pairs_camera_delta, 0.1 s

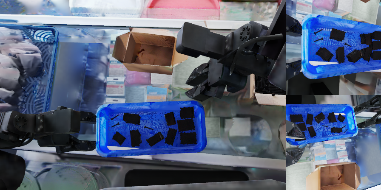R 112 -15 738, -35 26 90, 16 -93 34, 20. L -122 98 858, 60 15 78, 4 98 -22, 47. Camera 860, -13 -21 -97

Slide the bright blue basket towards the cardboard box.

R: position x=-12 y=+5 z=+8 rotation rx=-1.0 ry=+0.5 rz=-2.1 grip=+1 | L: position x=+12 y=-3 z=-3 rotation rx=+0.4 ry=+0.2 rz=+0.0 grip=-1
